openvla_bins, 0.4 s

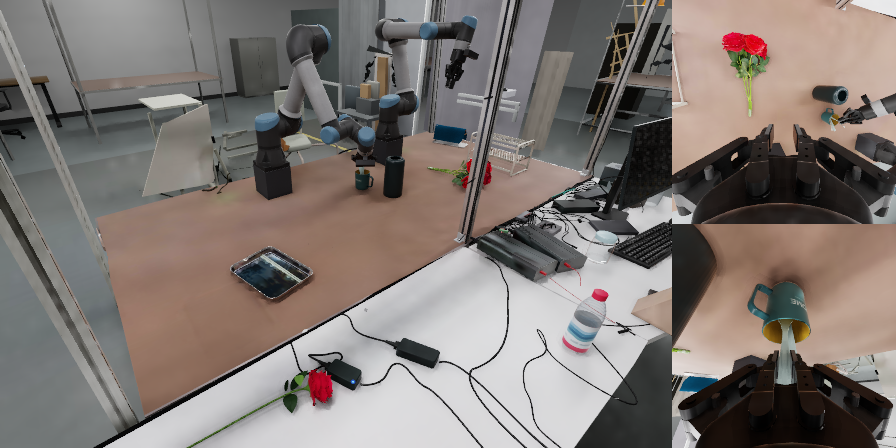R 143 -313 1779, 3 25 97, -100 0 3, 15. L 579 -708 1748, -21 92 34, -76 6 -65, 28. Camera 777, -1 -86 -51

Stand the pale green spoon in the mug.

128 128 128 128 128 128 0 128 128 128 128 128 128 85
